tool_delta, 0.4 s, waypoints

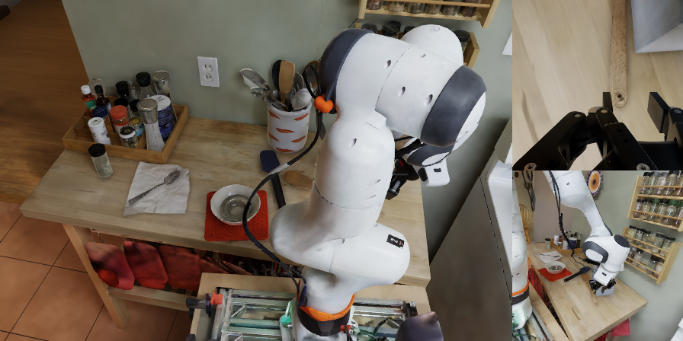R 361 865 770, -27 95 17, 51 -1 86, 40. Camera 964, 0 71 70, 100 0 0

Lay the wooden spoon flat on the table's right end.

R494501571502499498499
